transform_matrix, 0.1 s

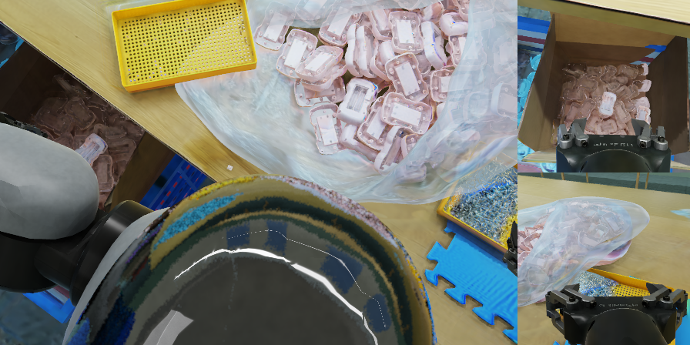R 296 -343 153, 78 20 -59, 24 -97 -1, 102. L 103 542 -81, 22 0 -98, 0 -100 0, 72. Camera 40 13 1030, 16 8 -98, 44 -90 0
right matrix: 0.574 0.239 0.783 0.296 0.135 -0.971 0.198 -0.343 0.807 -0.008 -0.590 0.153; gripper: 0.102
left matrix: 0.975 0.004 0.221 0.103 0.004 -1.000 0.000 0.542 0.221 0.001 -0.975 -0.081; gripper: 0.072

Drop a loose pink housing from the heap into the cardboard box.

done
